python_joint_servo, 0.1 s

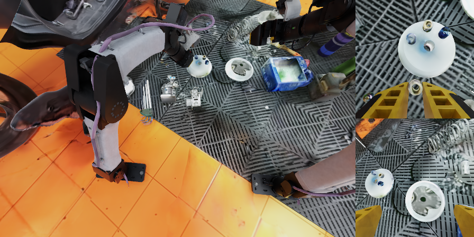R joints 6 115 106 -43 -17 -4, 518 -208 191, 55 35 -76, 33 -93 -18, 93. L joints -22 129 108 -40 11 15, 497 75 87, 37 -35 -86, -65 -76 3, 17. Camera 73 59 560, 29 6 -95, 8 -100 -4
right.servo_j([0.105, 2.010, 1.844, -0.748, -0.290, -0.068])
right.gripper.move(0.093)
left.servo_j([-0.384, 2.249, 1.884, -0.705, 0.192, 0.263])
left.gripper.move(0.017)

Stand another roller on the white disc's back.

left.servo_j([-0.519, 2.294, 2.006, -0.705, 0.001, -0.001])
left.gripper.move(0.012)
